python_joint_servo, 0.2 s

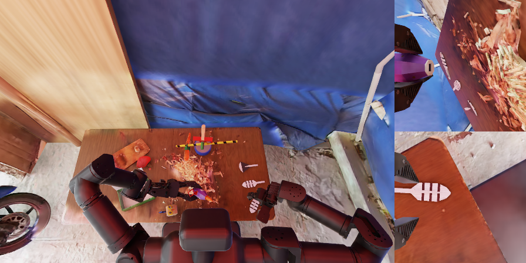R joints -44 -100 74 -141 25 -14 64, 219 -302 87, 1 3 -100, 46 89 3, 56. L joints 56 144 8 -127 -149 32 -16, 260 15 153, -7 -90 -44, 87 -26 41, 44. Camera 64 8 1268, 45 1 -90, -1 -100 -1
right.servo_j([-0.768, -1.751, 1.283, -2.453, 0.433, -0.236, 1.121])
right.gripper.move(0.056)
left.servo_j([0.979, 2.512, 0.140, -2.211, -2.597, 0.558, -0.285])
left.gripper.move(0.044)

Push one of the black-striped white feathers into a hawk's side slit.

right.servo_j([-0.711, -1.746, 1.270, -2.430, 0.453, -0.215, 1.096])
right.gripper.move(0.057)
left.gripper.move(0.000)
